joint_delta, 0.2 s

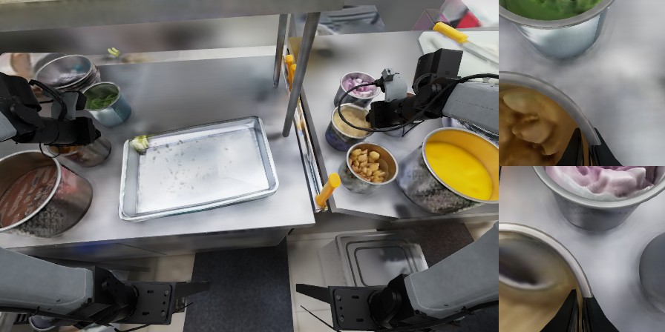R joints -11 109 76 -25 -12 -17, 468 -335 85, 55 10 -83, 17 -99 -1, 7. L joints 28 102 67 -23 13 19, 401 450 83, 56 3 -83, 8 -100 1, 8. Camera 56 0 551, 47 2 -88, 2 -100 -1

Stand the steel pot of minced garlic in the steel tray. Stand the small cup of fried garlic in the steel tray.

R528446526457503521493 L509470539466545516492
